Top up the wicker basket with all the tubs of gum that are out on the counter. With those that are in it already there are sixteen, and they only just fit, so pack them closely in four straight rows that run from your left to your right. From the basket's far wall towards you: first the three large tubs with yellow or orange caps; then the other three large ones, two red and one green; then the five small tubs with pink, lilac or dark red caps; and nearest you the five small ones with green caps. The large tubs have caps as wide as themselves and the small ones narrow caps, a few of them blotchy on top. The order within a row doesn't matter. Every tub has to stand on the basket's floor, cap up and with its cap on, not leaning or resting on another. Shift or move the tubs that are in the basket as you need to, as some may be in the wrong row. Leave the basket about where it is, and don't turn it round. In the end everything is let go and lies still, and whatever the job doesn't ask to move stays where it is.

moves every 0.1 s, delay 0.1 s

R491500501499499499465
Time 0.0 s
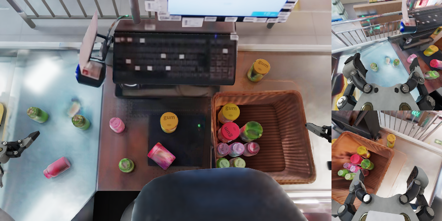C574 R615677300464559572589500545121e619683192 L397671297534525591594501465121e423693190

R481500502498498497466
R458501505496495494477e519479498
R441501507495493491495e530467504
R428505505493490488500
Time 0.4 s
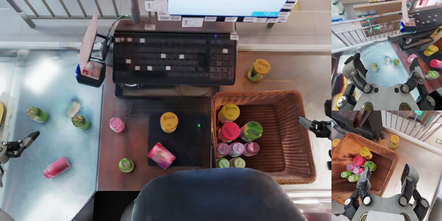C574 R604677302465563569588498547087e623678194 L397671297534525591594501465121e423693190

R424505504493490488500
R422505503494489488500
R423505502494489487500e541358565
R426508500493490486500e507298580
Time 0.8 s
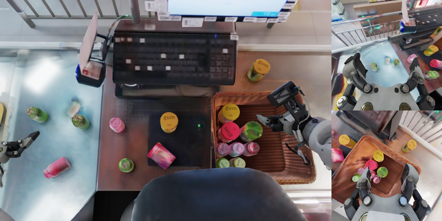C574 R574678305466573559582493556087e636657207 L397671297534525591594501465121e423693190

R422515498491490483500e465307599
R412523495490489480500e428339613
R400527493490488478500e400377620
R388534487490485479500e383419619
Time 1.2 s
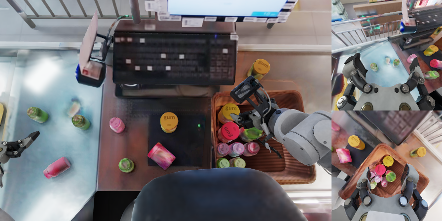C574 R555679306470581550577489563087e634612230 L397671297534525591594501465121e423693190

R381539481490483482500e375456607
R389549478490484485500e380490588
R406554479491487488500e393513565
R442555484494492492500
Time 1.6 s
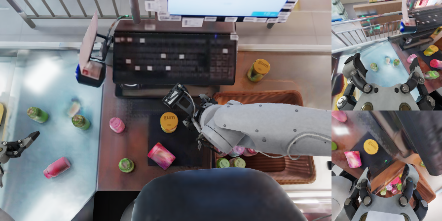C574 R518692304482591537564483575087e598596263 L397671297534525591594501465121e423693190

R469551492497496496500
R487539495498498498500
R496527497
R499512499
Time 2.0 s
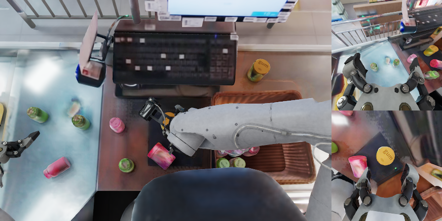C574 R506709301485594532559483579087e580604274 L397671297534525591594501465121e423693190

R500504500
hold
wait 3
R498507503
R496513506
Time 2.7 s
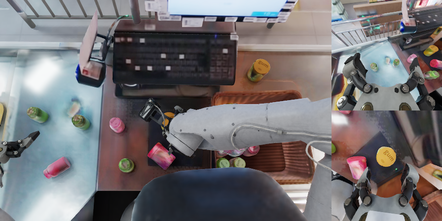C574 R506712301485594531559483579087e578606275 L397671297534525591594501465121e423693190

R493520508
R491524510
R493521508
R496515505
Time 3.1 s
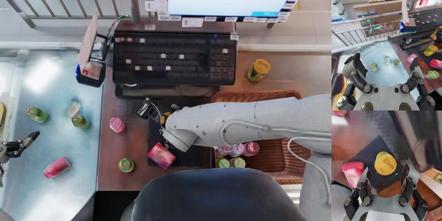C574 R503719305485594532559483579087e575611277 L397671297534525591594501465121e423693190

R498507502
R499503501
hold
hold
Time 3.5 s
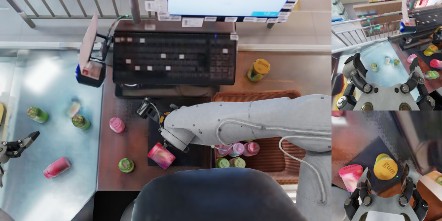C574 R502722306485594531559483579087e573613278 L397671297534525591594501465121e423693190

hold
hold
R500500500500499500460
R500500500500499500460
R500500500500500500469
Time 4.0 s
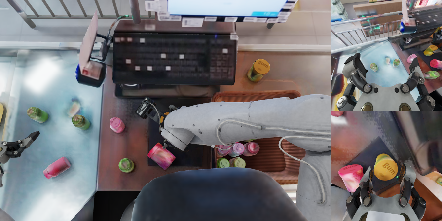C574 R502722306485594531558483580070e573614278 L397671297534525591594501465121e423693190

R501499500500500500479
R501499500500500500479
R501499500500500500479
R500491501
R500483501
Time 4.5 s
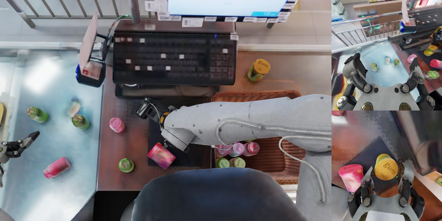C574 R503721306485594531558483580066e574612278 L397671297534525591594501465121e423693190

R502462501501502500490
R504445501501503500490
R510432504501507501490
R517428505501510501490
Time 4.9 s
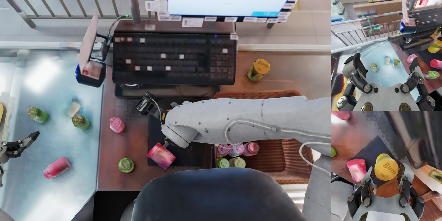C574 R505706305487594531560483578066e578604274 L397671297534525591594501465121e423693190

R525429506502513501490
R530431506502515502490
R539437506501517502490e537476471
R545442506501519501490
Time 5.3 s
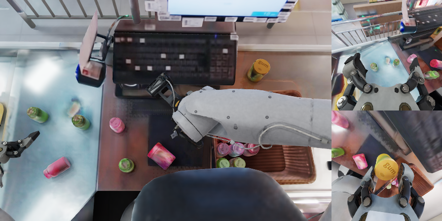C574 R516680306493594533574483565066e589591264 L397671297534525591594501465121e423693190

R555458506501519501490
R563471507502519501490
R571487506501519501490
R571494506501518501490
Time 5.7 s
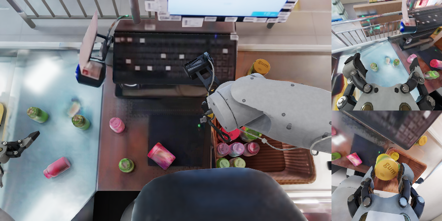C574 R539666308502594535589482543066e605586252 L397671297534525591594501465121e423693190

R573498505500518501490
R572498505500518501490
R572498505500518501490e530509468
R571499505500518501490e526510469
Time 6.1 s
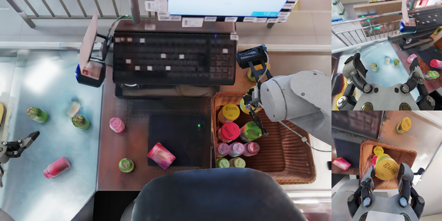C574 R568666310511594533596482520066e620590240 L397671297534525591594501465121e423693190

R564507505500516500490
R556515505500514501490
R539533502500510501490
R526546501500507501490
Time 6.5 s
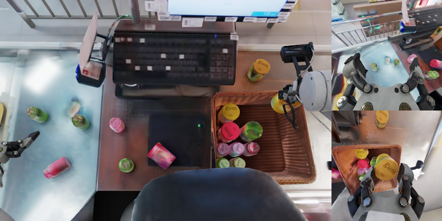C574 R593670312517594531598482500066e628595232 L397671297534525591594501465121e423693190

R512553497499503501490
R504551497
R499536497
R499523497
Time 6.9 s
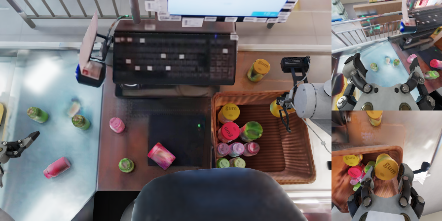C574 R598688312518594531598483495066e631603234 L397671297534525591594501465121e423693190

R499509499
R499503500e497497502
Re497496502
hold
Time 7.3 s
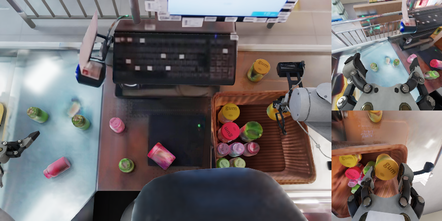C574 R597693311518594530598483496066e631604235 L397671297534525591594501465121e423693190

hold
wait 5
R502507503
R504514506
R504525504
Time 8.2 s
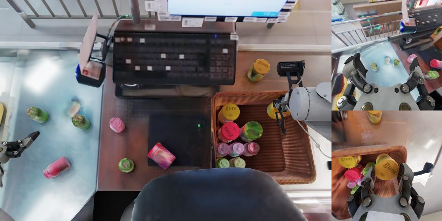C574 R598694313518594530598483495065e631605236 L397671297534525591594501465121e423693190

R502533501
R500538499
R500538498e495512517
R500537500e494511518
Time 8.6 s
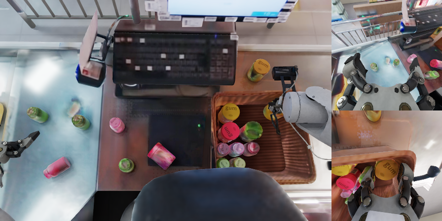C574 R599706314518593531598483495065e631609241 L397671297534525591594501465121e423693190

R500536501
R500528499
R499519499
R499509499
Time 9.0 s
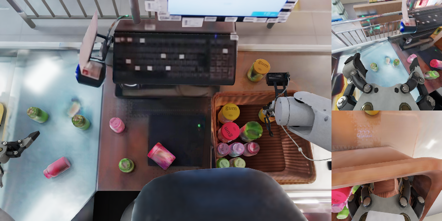C574 R599718315518594530598483495065e629613246 L397671297534525591594501465121e423693190

R499503500
hold
hold
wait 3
R499500499499500500514
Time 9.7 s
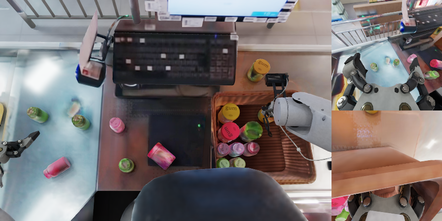C574 R599720315518594530598483495065e629614247 L397671297534525591594501465121e423693190

hold
hold
R500500500500501500492
R500492499500501500490
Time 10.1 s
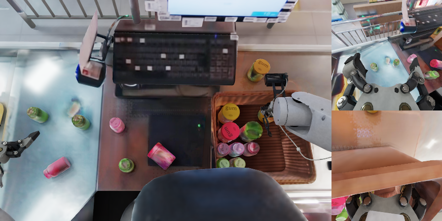C574 R599720315518594530598483495076e628613247 L397671297534525591594501465121e423693190

R500484499500500500493e498486496
R499464499e499476488
R500447500
R499442503
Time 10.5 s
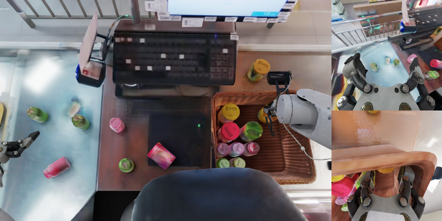C574 R598711313518594528598483495068e628608244 L397671297534525591594501465121e423693190

R500446503
R489457498500496499500
R478464494499492499500
R457474485497485499500
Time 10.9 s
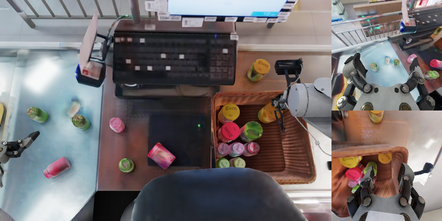C574 R595692312517595528598483499068e627598238 L397671297534525591594501465121e423693190

R443480481496480500500
R435489476494478499500
R435495476494478499500
R433499475494477499500
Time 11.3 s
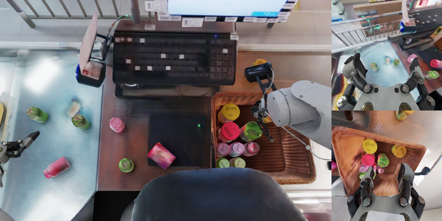C574 R572685305509596525595484526068e619591242 L397671297534525591594501465121e423693190

R434501475494477499500
R433503474493477499500
R434504474493477499500
R434506475494477499500
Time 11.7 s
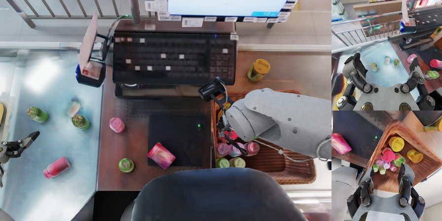C574 R545685295502598518582488556068e606587252 L397671297534525591594501465121e423693190

R434508474494477498500
R434512474493477498500
R434514474493477499500e447513526
R435516474493477499500e446518524
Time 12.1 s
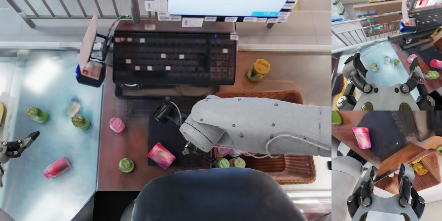C574 R519688286499600509559493580068e586588263 L397671297534525591594501465121e423693190

R435518474494477500500
R435520475494478500500
R436522474494478499500
R437524475494478499500
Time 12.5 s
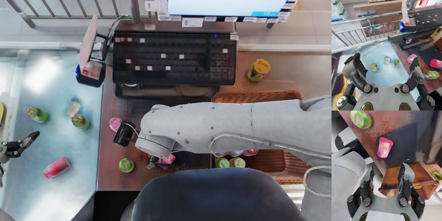C574 R493695277498600499531501595068e564596270 L397671297534525591594501465121e423693190

R439526475494478499500
R449526480495483499500
R459526483496487499500e461540498
R477522490498492499500e479533501
